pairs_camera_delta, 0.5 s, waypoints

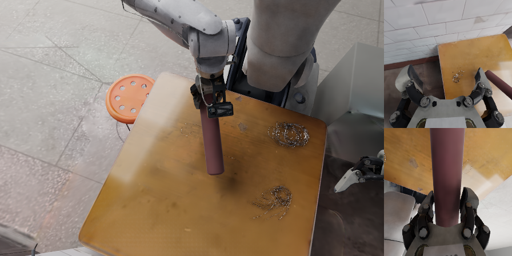R 50 -83 773, 2 52 86, -99 12 -5, 60. L 320 151 432, -39 89 25, -88 -44 19, 126. Camera 816, 0 -39 -92

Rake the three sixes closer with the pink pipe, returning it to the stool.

R: position x=-20 y=+106 z=-35 rotation rx=-2.7 ry=+2.2 rz=+5.5 grip=-41
